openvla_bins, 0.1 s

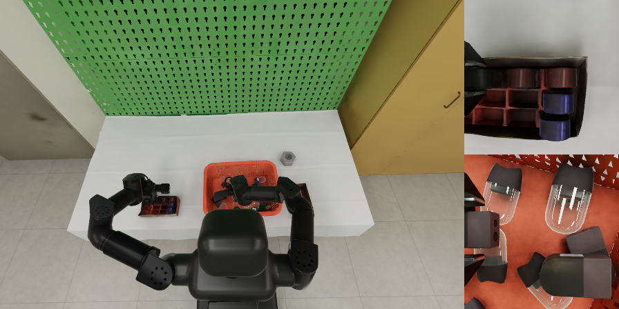R 35 262 1434, 6 46 89, -34 -83 45, 50. L -454 261 1386, 3 52 85, 1 85 -52, 22. Camera 1403, -2 -53 -85

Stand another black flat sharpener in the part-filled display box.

128 128 128 128 128 128 19 128 128 128 128 128 128 133
